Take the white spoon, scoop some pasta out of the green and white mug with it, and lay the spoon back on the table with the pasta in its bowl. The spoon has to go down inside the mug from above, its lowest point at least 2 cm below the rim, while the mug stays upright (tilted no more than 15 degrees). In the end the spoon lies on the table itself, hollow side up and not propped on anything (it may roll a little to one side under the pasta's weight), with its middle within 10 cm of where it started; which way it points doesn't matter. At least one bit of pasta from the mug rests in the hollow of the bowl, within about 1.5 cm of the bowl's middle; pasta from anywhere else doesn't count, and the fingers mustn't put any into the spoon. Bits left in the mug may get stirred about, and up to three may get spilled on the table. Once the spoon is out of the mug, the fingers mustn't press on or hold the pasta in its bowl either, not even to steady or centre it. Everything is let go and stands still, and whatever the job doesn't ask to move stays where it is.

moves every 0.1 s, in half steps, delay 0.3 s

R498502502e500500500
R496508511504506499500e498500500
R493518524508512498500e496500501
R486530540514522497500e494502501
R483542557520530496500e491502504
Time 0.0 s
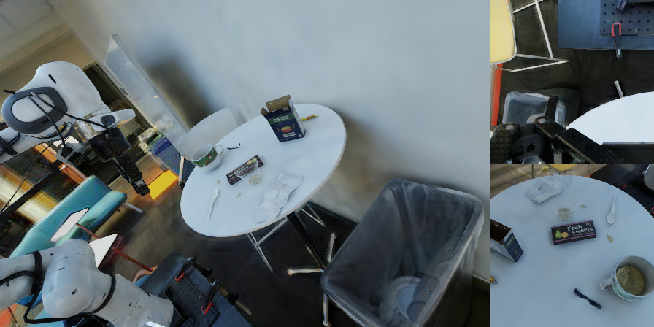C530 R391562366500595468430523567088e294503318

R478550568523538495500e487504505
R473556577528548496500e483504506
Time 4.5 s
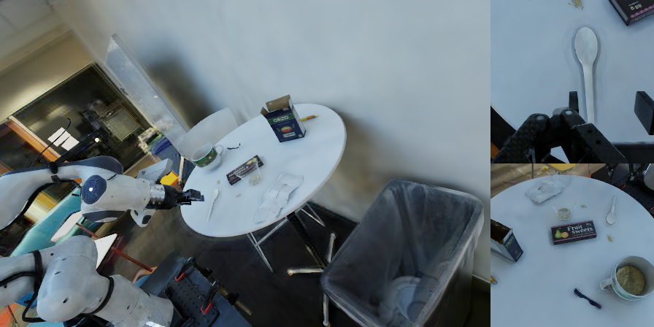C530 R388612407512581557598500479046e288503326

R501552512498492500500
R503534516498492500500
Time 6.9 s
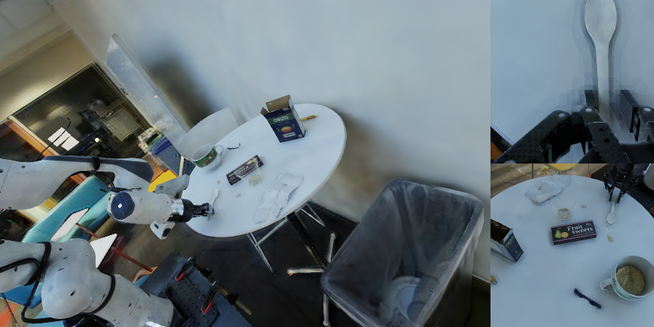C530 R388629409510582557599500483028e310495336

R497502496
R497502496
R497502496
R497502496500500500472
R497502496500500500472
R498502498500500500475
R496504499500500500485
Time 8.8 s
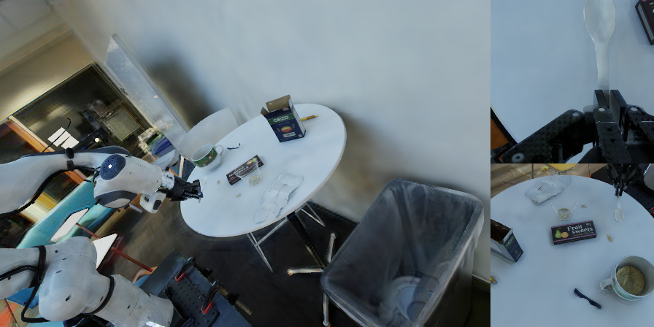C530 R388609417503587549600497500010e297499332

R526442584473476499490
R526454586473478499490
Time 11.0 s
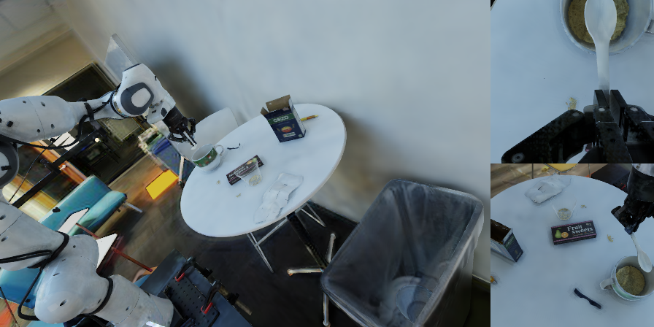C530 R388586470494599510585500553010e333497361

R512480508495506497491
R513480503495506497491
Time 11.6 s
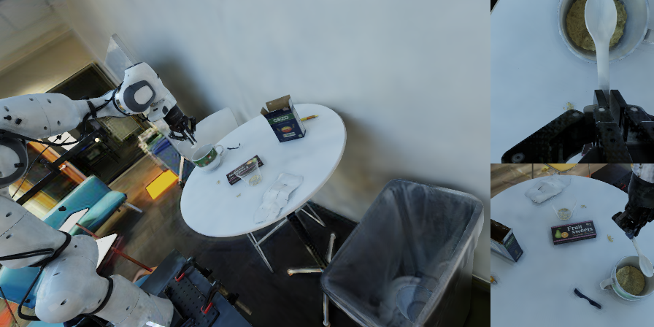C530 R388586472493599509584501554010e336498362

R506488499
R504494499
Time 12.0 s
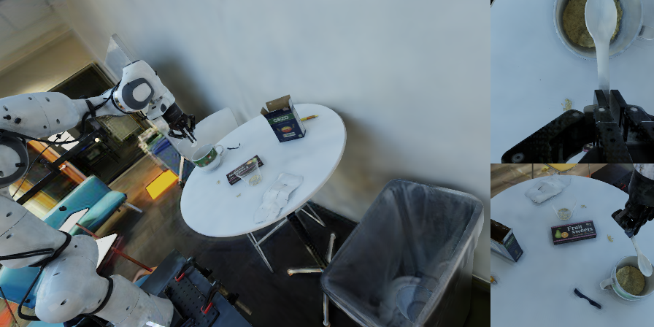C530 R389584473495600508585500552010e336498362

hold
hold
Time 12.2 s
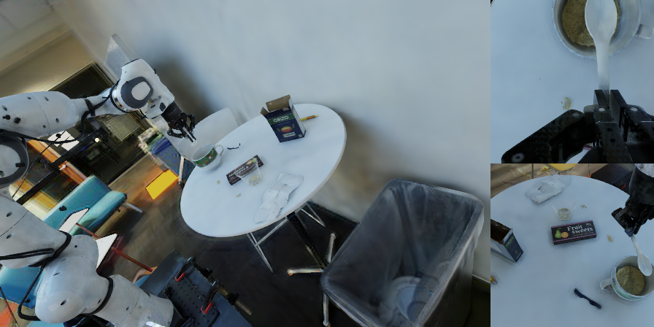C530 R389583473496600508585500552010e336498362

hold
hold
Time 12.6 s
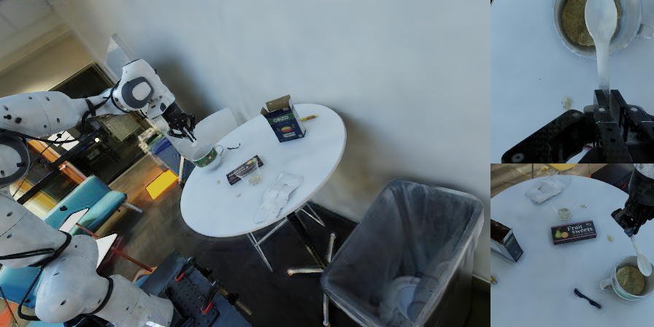C530 R389584473495600507585500552010e336498363

R510498520493502495491
R509500525483502489491
R506504529475502487491
R498510531468502484491
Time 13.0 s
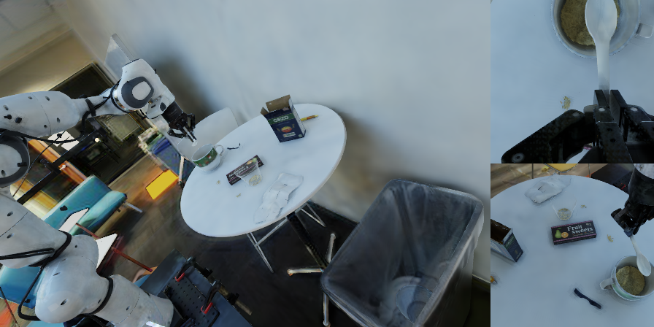C530 R390584473497600506585500552010e337498363

R492514532464502483491
R491520533461502482491
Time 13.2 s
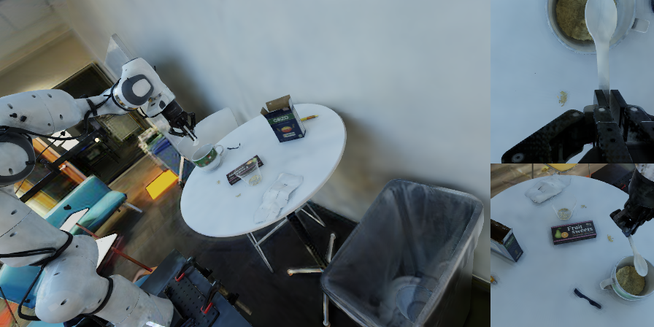C530 R391583473500600502586499552010e339499365

R491526533461500482491
R490536529461500482491
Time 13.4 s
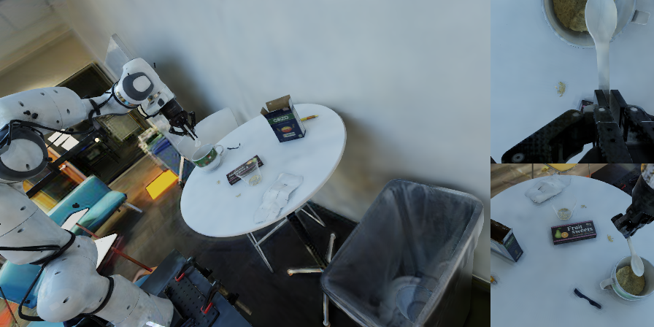C530 R391584474507599490586499552010e343502370

R489544527459500482491
R486552519461500482491
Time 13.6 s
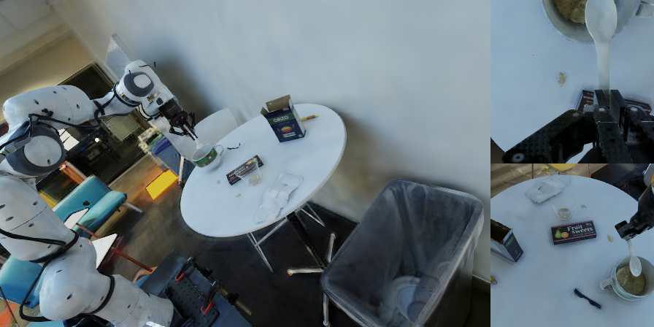C530 R391584475511598482586499551010e346504374

R483560516466500483491
R484562512475498487491
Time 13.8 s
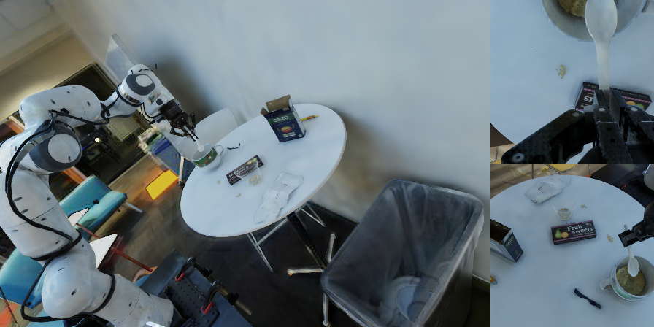C530 R390586476517595472586500552010e348508380

R485560507481498490491
R489548504489498494491
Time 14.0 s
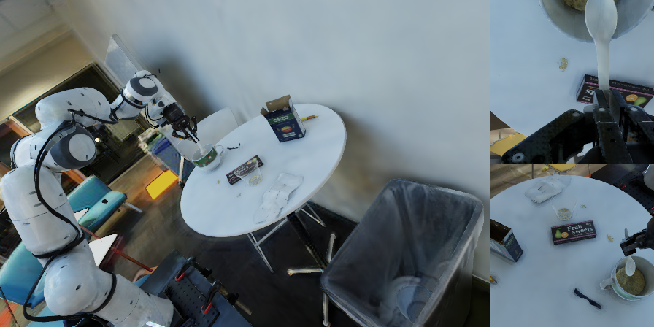C530 R389590476522590463586501551010e350513386

R491538504495498495491
R491528504502496500491
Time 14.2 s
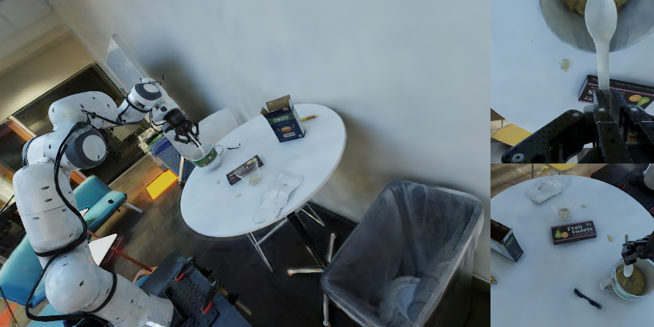C530 R388595477525587457586501551010e350517391

R489524506506496501491
R489524506511496504491
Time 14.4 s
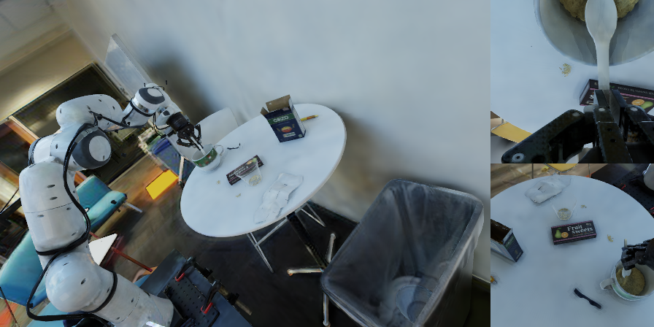C530 R388600477526585454586502551010e350519393

R489526504514496507491
R486528501516496509491
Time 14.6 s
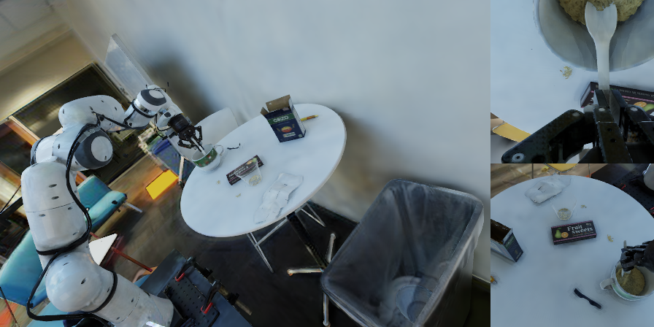C530 R388601477526585454586501551010e350519394

R485522495519498510491
R482516492519498512491
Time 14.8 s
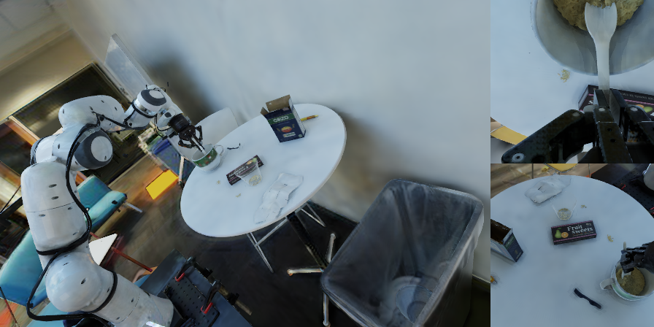C530 R388602479526586457586500552010e351519393

R480512492519498512491
R478512492519496512491
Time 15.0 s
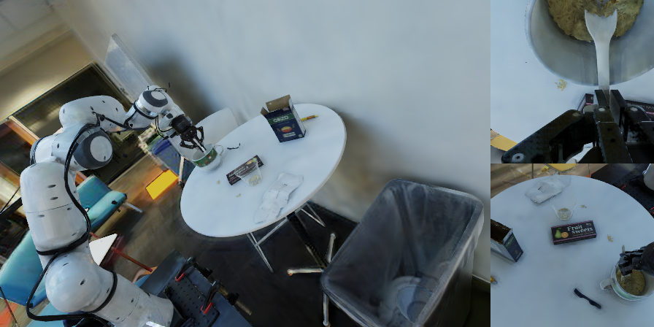C530 R388604479524588459586500551010e351519393

R476512493517494513491
R476512491517494513491
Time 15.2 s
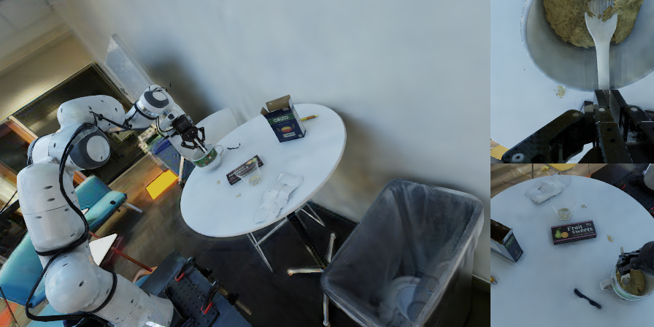C530 R388605480522590463586500551010e352517391

R476510491517494513491
R478506490519494512491
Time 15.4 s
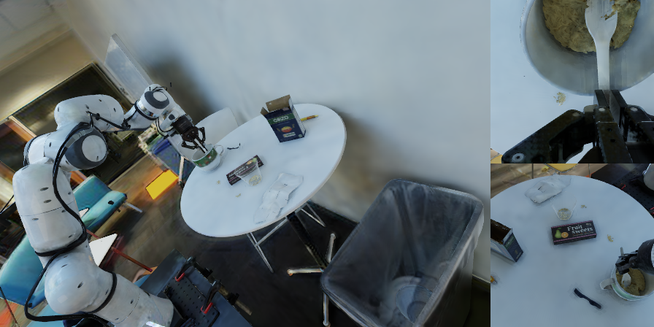C530 R388606480520592467587499550010e352516389

R480504490519492512491
R481500488519492512491
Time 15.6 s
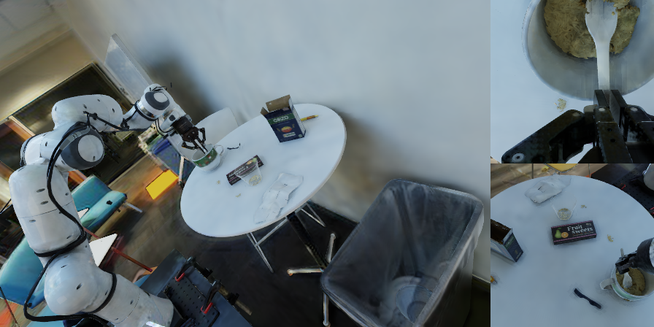C530 R387606481518594470587500550010e352515387

R481500486519494512491
R483498485517494513491
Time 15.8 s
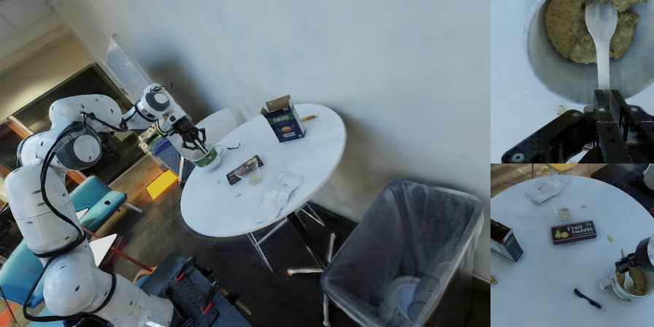C530 R387607482515595474587500550010e352513385

R482500483517494513491
R484498483519494512491
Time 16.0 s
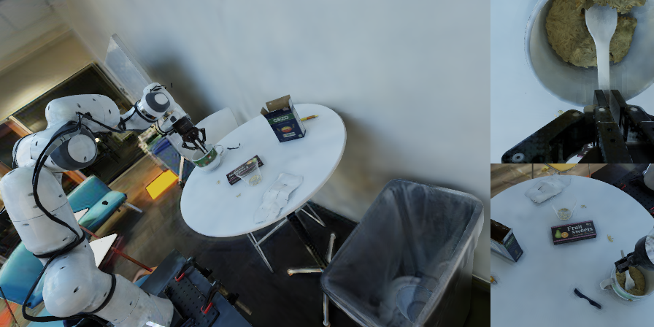C530 R387607482513597478587500550010e352512383

R484498483519494512491
R486498481519494512491
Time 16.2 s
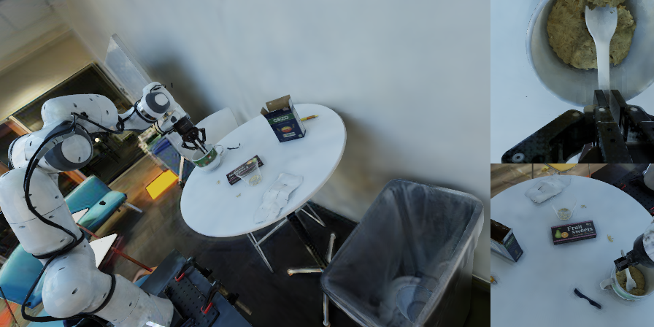C530 R387607482510598483587500550010e351510381

R485498479519494510491
R487498478519494510491
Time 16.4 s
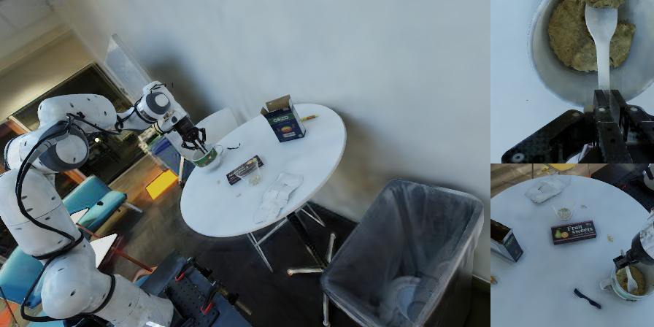C530 R387607482507599486587501550010e351509379

R489498476519494510491
R490496473520494510491
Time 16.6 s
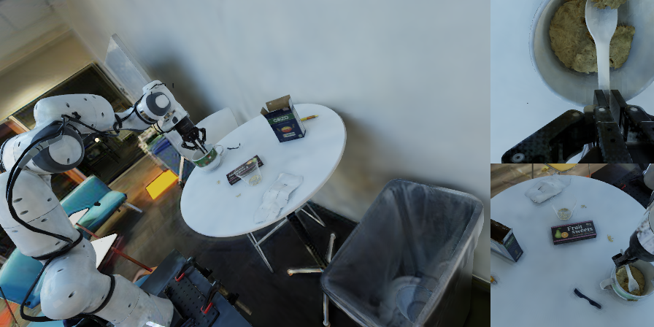C530 R387606482504599490586501550010e350508377

R491496469520496510491
R493494467522496510491
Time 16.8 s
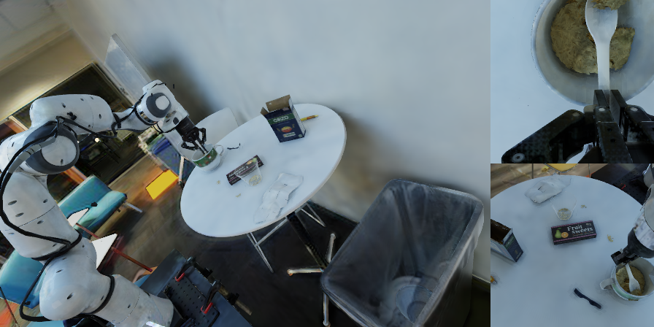C530 R387606481501600495586502551010e350506374

R495494464523496512491
R496494464525496511491
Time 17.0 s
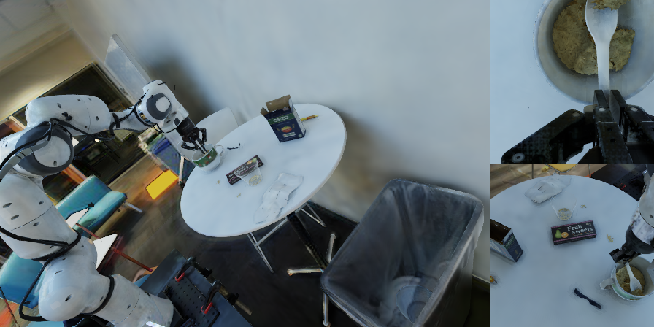C530 R387606480498600500586502551010e349505372

R498496464527496513491
R501496465532498514491
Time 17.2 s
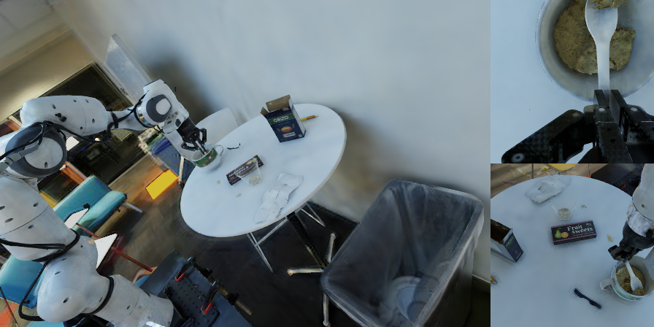C530 R387606480495600504586502551010e348504370

R503498465533498513491
R505498466538500515491
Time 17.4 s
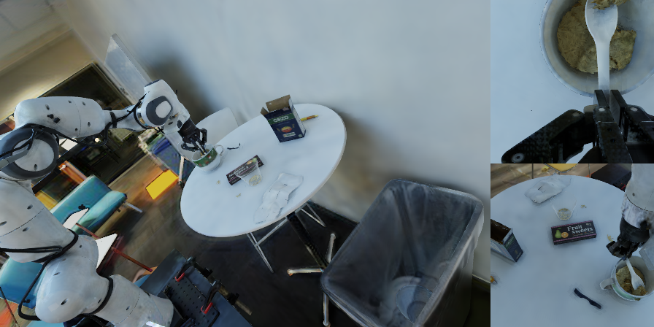C530 R387605478489599511585503552010e346502367

R508500468540500516491
R510500469542500516491
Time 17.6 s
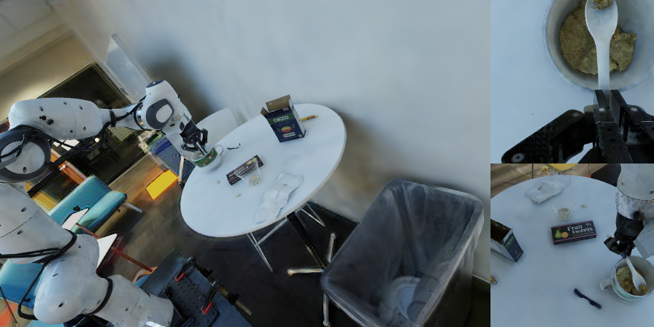C530 R387605477484597519585504552010e344501365

R514500470542502516491
R518498470537502513491
